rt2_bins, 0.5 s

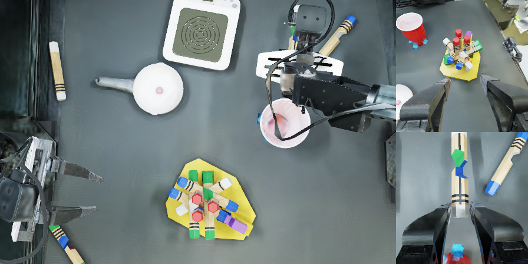R 212 -160 89, 47 -10 -88, -14 -99 4, 22. L -53 200 258, -16 -83 -53, -98 19 0, 37. Camera 7 -5 863, 7 6 -100, 0 -100 -6

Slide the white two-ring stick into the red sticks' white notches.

0 129 127 128 129 128 127 255 128 128 128 128 128 128 102
